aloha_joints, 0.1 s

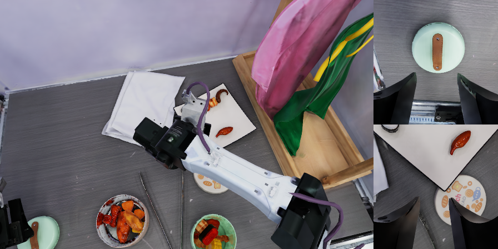R joints 43 125 113 -71 43 70, 384 -77 121, 52 -45 -73, -53 -84 13, 43. L joints 25 83 61 -52 7 22, 250 418 102, 29 1 -96, 5 -100 1, 57. Camera 147 2 769, 42 -10 -90, -22 -98 0
[0.443, 1.455, 1.066, -0.909, 0.116, 0.377, 0.65, 0.744, 2.187, 1.964, -1.234, 0.753, 1.215, 0.50]

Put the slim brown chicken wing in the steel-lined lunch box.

[0.443, 1.455, 1.066, -0.909, 0.116, 0.377, 0.66, 0.611, 2.381, 2.090, -1.416, 0.969, 1.548, 0.49]
